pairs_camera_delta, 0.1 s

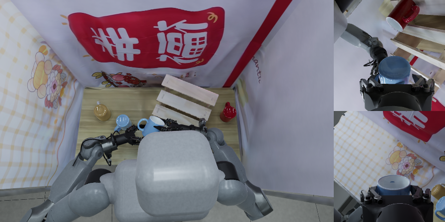R -56 59 1050, -96 -23 -14, -5 -37 93, 79. L -82 95 1063, 93 -27 25, -36 -49 79, 88. Camera 1331, 0 -30 -96

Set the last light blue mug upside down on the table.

R: position x=-1 y=+2 z=+2 rotation rx=+0.0 ry=+0.2 rz=-0.2 grip=-15 | L: position x=+15 y=-4 z=+2 rotation rx=-0.2 ry=+0.3 rz=+0.0 grip=-2
